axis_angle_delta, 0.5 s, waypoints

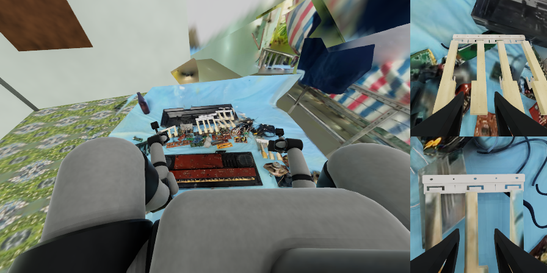R 536 -393 60, 60 -16 -79, -22 -98 4, 39. L 629 352 71, 75 17 -63, 34 -93 15, 35. Base. Camera 62 59 662, 69 -1 -72, -1 -100 0

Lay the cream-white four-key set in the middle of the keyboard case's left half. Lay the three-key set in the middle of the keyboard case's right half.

right position: -0.1 0.0 -2.7; rotation: 0.46 0.85 -0.25 0.2; gripper: 4.0
left position: 0.4 -0.4 -2.5; rotation: 0.15 0.05 -0.99 0.1; gripper: 3.6
base: 0.0 0.0 0.0
